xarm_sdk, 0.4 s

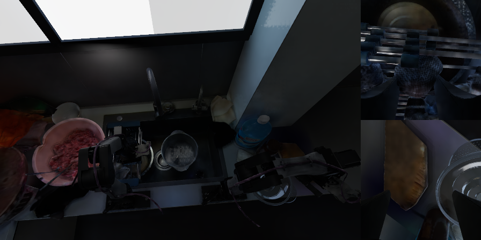R 30 -576 153, -17 -42 -89, -52 80 -28, 87. L 222 240 -41, 1 -24 -97, -100 -7 1, 44. Camera -99 -26 977, 47 -2 -88, -8 -100 -2
right.set_servo_cartesian([30.3, -576.1, 153.2, -162.4, -20.9, -153.3])
right.set_gripper_position(846)
left.set_servo_cartesian([222.0, 239.7, -41.2, 179.4, -13.9, -85.7])
left.set_gripper_position(434)

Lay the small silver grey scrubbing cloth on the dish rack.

right.set_servo_cartesian([30.3, -576.4, 153.5, -162.3, -20.9, -153.4])
right.set_gripper_position(850)
left.set_gripper_position(630)
